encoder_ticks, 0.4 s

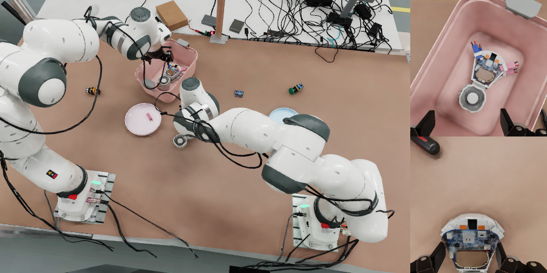R joints 88 46 -32 -93 30 131 80, 343 72 52, 1 0 -100, -60 -80 -1, 69. L joints -24 16 0 -116 9 143 -35, 596 263 191, 24 1 -97, 5 -100 0, 86. Camera -184 -28 1122, 41 3 -91, 10 -99 2
3044,2573,1681,985,2384,3541,2957,69,1772,2232,2047,731,2154,3681,1648,86

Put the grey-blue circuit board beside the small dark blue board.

2965,2500,1685,920,2383,3529,2777,29,1761,2313,2063,710,2172,3787,1624,86
